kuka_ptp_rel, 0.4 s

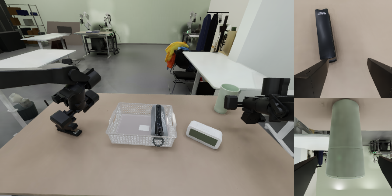R joints -3 105 60 18 0 179, 518 -435 131, 89 -5 -45, 5 100 -1, 86. L joints -22 124 106 -64 -24 -84, 447 305 94, 28 33 -90, 88 -46 11, 56. Camera 33 13 468, 83 -2 -56, -1 -100 1

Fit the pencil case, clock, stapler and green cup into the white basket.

L: PTP_REL {A1 2.60, A2 -1.17, A3 -2.19, A4 -1.28, A5 -0.67, A6 -3.59}
L: GRIP(55.8)
